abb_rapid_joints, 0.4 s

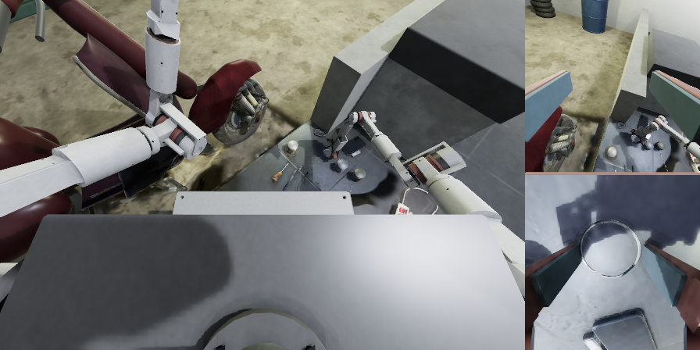R joints 145 -75 -137 -23 48 70 -96, 632 -389 6, 0 0 -100, 99 14 0, 65. L joints -143 -114 124 -99 -6 90 -24, 721 -57 766, 70 -57 -44, -55 -81 18, 78. Torso joints 13. Base. Camera 117 1 947, 37 0 -93, 0 -100 0
T_ROB_R: MoveAbsJ [144.8,-75.3,-136.6,-22.7,47.6,70.1,-96.0], vmax, fine, tool0;
T_ROB_R: g_MoveTo 64.6;
T_ROB_L: MoveAbsJ [-143.1,-114.3,124.2,-98.7,-6.4,89.7,-24.2], vmax, fine, tool0;
T_ROB_L: g_MoveTo 78.2;
Set_torso [13.3];
Set_base [0.0,0.0,0.0];

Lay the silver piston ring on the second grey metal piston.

T_ROB_R: MoveAbsJ [144.5,-74.9,-136.6,-23.8,47.5,70.4,-95.6], vmax, fine, tool0;
T_ROB_R: g_MoveTo 50.5;
